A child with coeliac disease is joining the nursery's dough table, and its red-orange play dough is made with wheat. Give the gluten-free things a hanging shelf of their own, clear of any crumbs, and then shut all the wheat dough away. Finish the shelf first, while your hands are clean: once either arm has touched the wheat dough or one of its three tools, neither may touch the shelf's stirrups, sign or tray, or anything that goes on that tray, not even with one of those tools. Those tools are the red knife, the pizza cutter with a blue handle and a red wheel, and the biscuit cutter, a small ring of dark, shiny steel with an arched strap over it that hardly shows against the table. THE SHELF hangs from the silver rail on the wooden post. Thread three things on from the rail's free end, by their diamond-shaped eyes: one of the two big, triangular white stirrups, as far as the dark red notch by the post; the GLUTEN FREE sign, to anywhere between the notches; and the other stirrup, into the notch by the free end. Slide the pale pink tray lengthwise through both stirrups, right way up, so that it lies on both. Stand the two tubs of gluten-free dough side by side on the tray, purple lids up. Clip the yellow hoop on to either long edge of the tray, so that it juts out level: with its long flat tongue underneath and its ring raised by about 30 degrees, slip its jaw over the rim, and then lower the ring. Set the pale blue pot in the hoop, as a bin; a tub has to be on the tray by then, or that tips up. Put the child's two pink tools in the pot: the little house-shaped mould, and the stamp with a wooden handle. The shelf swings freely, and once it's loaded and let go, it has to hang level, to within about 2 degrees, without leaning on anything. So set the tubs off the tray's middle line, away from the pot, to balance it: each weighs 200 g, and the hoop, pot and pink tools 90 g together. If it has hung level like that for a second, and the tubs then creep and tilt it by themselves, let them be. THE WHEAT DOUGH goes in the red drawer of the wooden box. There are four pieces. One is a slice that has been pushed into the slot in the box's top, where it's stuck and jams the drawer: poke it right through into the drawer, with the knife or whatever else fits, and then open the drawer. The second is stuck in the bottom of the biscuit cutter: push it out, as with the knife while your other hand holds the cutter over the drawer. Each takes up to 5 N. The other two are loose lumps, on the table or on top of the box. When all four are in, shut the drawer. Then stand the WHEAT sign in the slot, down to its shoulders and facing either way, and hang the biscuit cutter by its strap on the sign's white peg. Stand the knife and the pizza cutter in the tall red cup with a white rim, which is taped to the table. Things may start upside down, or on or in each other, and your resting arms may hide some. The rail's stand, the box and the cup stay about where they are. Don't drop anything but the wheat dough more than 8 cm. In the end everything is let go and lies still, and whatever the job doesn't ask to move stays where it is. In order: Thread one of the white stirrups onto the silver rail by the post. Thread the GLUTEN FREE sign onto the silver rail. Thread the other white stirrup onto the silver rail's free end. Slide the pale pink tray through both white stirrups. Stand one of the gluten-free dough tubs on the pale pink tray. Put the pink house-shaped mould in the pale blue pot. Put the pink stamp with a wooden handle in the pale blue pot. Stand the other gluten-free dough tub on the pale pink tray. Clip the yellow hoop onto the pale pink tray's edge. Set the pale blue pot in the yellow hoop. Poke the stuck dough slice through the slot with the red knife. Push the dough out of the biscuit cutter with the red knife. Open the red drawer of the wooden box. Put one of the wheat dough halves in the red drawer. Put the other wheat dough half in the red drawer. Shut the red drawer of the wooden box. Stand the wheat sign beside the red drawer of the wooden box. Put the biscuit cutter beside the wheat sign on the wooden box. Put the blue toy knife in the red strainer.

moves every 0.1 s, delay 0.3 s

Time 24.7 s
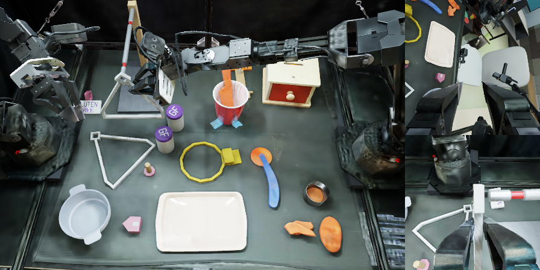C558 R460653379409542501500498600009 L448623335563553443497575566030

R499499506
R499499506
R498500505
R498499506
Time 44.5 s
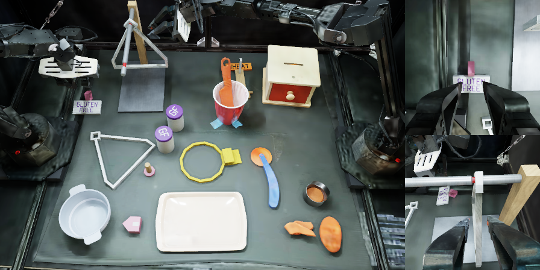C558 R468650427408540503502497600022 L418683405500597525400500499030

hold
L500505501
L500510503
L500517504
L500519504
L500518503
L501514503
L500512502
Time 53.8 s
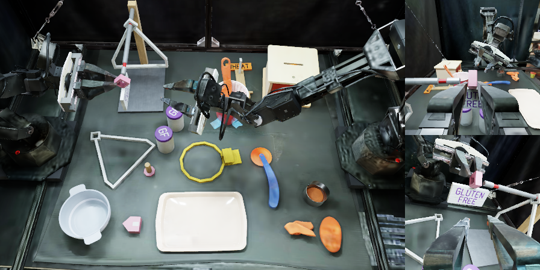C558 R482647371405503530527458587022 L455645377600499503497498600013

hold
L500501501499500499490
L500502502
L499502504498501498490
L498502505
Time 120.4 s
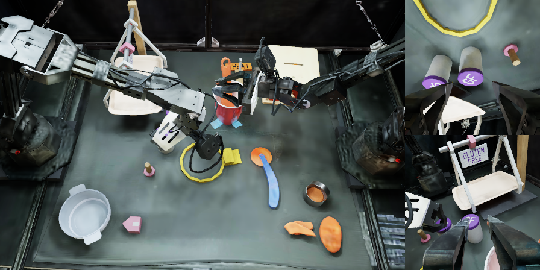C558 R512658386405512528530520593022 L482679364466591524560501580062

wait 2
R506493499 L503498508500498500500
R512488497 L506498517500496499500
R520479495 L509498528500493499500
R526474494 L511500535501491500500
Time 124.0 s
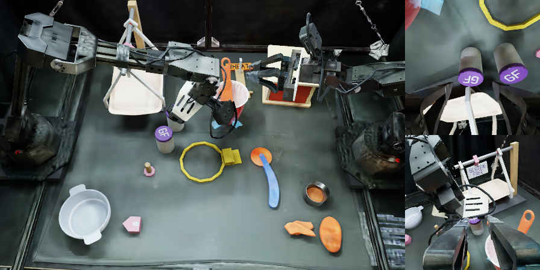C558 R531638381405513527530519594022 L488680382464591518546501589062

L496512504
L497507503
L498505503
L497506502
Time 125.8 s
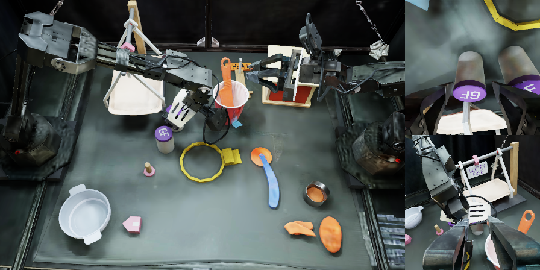C558 R531638381405513527530519594022 L485689384464591518546501589062

L500499500500499500460
L500500500500499501460
L500500500500500501460
L501500500500500500460
L501500500500500500460
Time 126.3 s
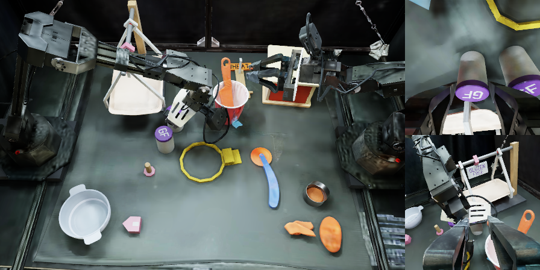C558 R531638381405513527530519594022 L485689385464591518546500589048

L501500500500500500460
hold
hold
hold
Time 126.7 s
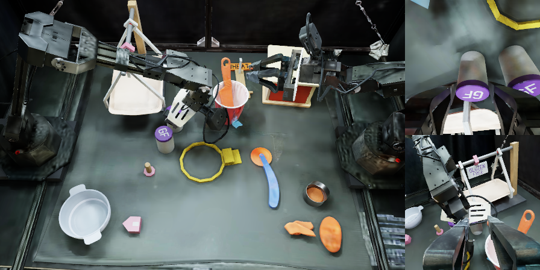C558 R531638381405513527530519594022 L485689385463591518546501589048

hold
L501497500
L501493500
L501480500
L500468500
L501455501
L501446501
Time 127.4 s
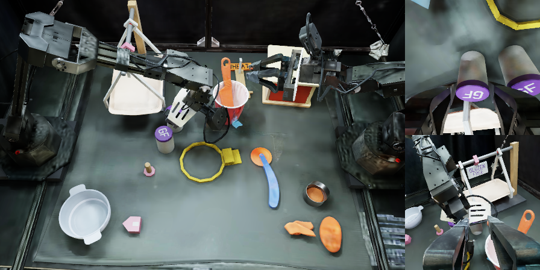C558 R531638381405513527530519594022 L485687384462591518545501589048

L502444502499498495490
L502447504499496494490
L505455514499490492490
L507462522499485491490
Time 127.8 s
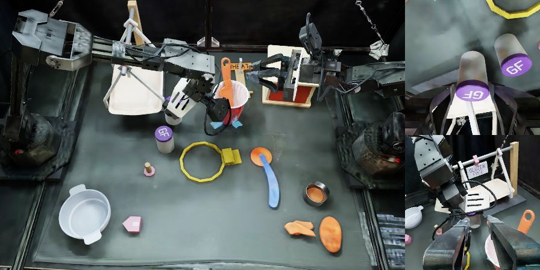C558 R531638381405513527530519594022 L485674384461591517545502589048

L505474533500481493490
L502482537501482496490
L500492531500486499490
L498497524500488501490
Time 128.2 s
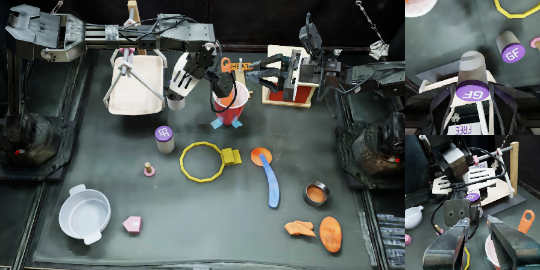C558 R531638381405513527530519594022 L487662391466594510530500595048

L497499518500490502490
L496499515500491502490
L496499513500493501490
L497498511501494501490
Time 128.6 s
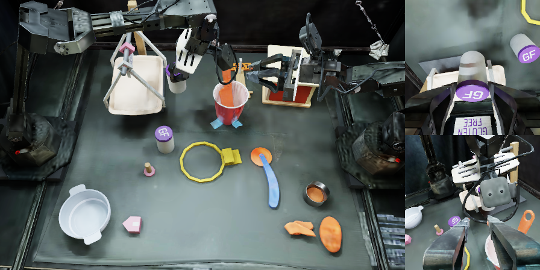C558 R531638381405513527530519594022 L486662401464593505514500599048

L498498509501495501490
L499498505500497500490
L498497505500496500490
L496497505500494501490
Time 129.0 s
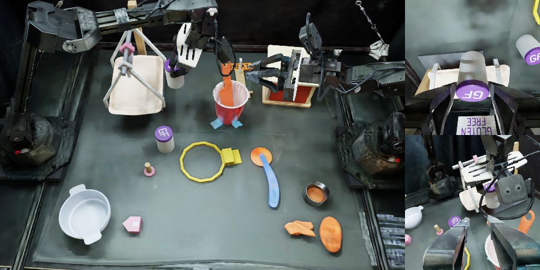C558 R531638381405513527530519594022 L485662405461592502506501600048

L495498506500493502490
L496498505500495501490
L498497503
L500497500
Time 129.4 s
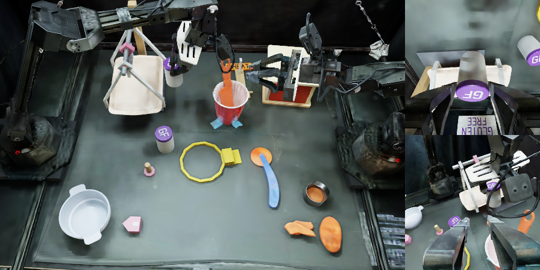C558 R531638381405513527530519594022 L484663407460591499500501600048

L500497499
L500497499
L500497500
L500497500
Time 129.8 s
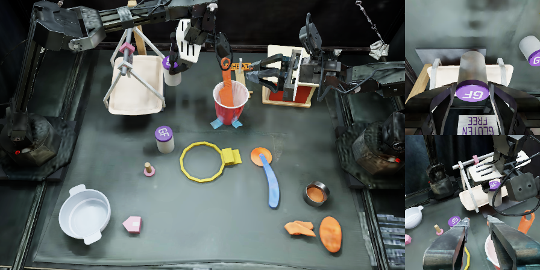C558 R531638381405513527530519594022 L484663407459591498498502600048

L500497499
L500497500
L500497500
L500497499
L500497500
L500498500
L500498500
L500498500
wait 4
L495501499
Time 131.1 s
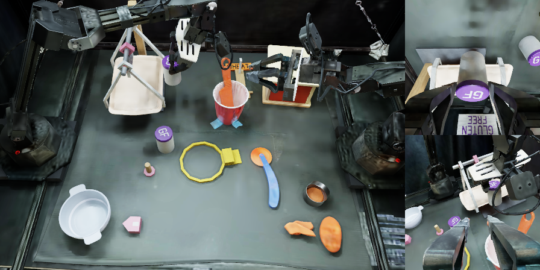C558 R531638381405513527530519594022 L484662407460591498498501600048

L490501499500499501490
L478503499
L469505500
L465506501
L466507502
L472507501
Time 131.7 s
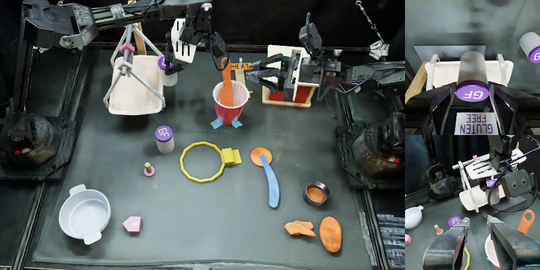C558 R531638381405513527530519594022 L478662406460592498498501600048

L478509501
L483511501
L486511501
L491512501
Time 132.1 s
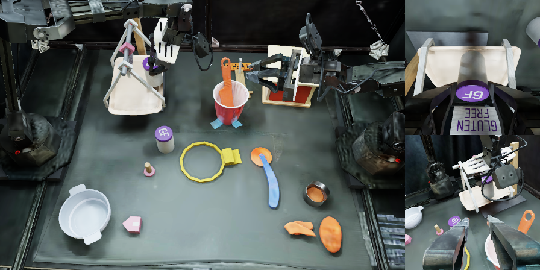C558 R531638381405513527530519594022 L469663407460592498497500600048

L496512501
L498511501
L499511501
L499512501499500503490
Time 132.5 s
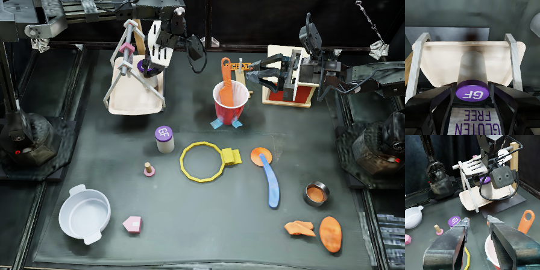C558 R531638381405513527530519594022 L467665406461592499497500600048

L499514501499500503490
L498515500498500504490
L498514500498500504490
L498514500498500504490
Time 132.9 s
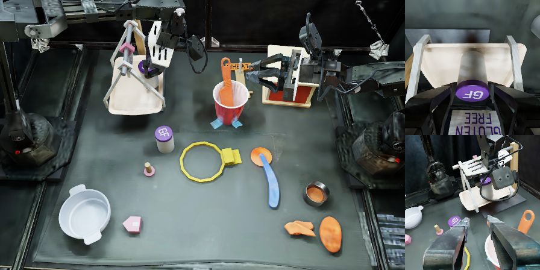C558 R531638381405513527530519594022 L467666407462592499497500600048

L497513500498500503490
L497512500498500503490
L497511499498499504490
L497511499498499504490
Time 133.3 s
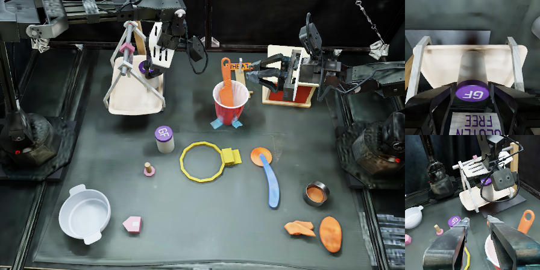C558 R531638381405513527530519594022 L467667407462592499497500600048

L498509500499500503490
L498505500
L498503501
hold
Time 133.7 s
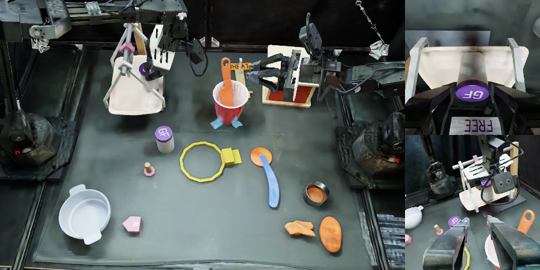C558 R531638381405513527530519594022 L467669407459591498497501600048

hold
hold
hold
hold
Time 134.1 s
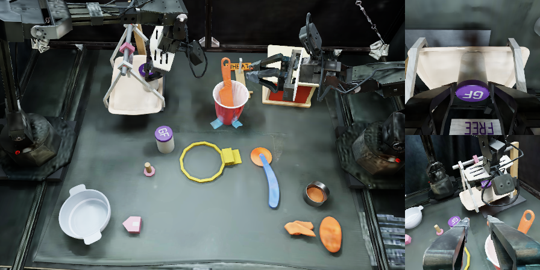C558 R531638381405513527530519594022 L467669407459591498497501600048

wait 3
L500500499500500501490
L499500499500500502490
L496501499499500505490
L495502499500500507490
L494502499500500508490
L494501499500500509490
L495500499500500508490
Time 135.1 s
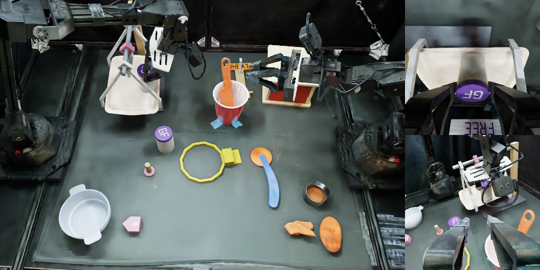C558 R531638381405513527530519594022 L464670407452588497496501600048

L496500499500500507490
L498499499500500504490
hold
L502499499
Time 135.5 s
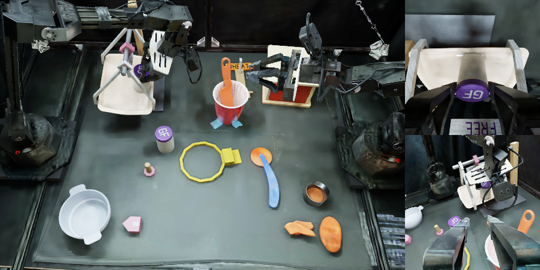C558 R531638381405513527530519594022 L462671407445583496496502600048

L502499499
L502499499
L502499499
hold
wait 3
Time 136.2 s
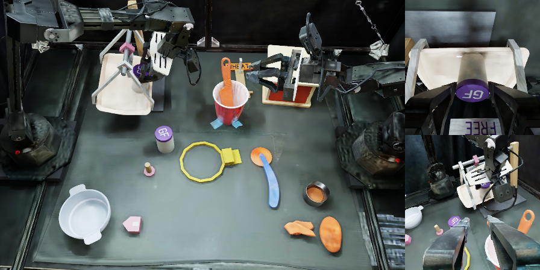C558 R531638381405513527530519594022 L462671407443582496496502600048

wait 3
L500500500500500500514
L500500500500500500513
L500500500500500500511
hold
hold
